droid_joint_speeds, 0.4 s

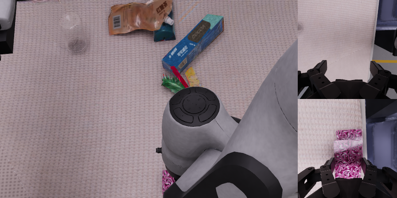R joints 16 0 26 -172 2 169 92, 224 -51 40, -3 -2 -100, -99 13 3, 53. L joints 0 -41 0 -153 0 113 46, 334 255 322, 2 0 -100, -100 1 -2, 85. Camera 5 44 815, 48 -6 -87, -11 -99 0

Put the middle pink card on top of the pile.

[-0.03, 0.12, -0.17, -0.07, -0.48, 0.17, 0.14, 0.76, 0.00, 0.00, 0.00, 0.00, 0.00, 0.00, 0.00, 0.00]
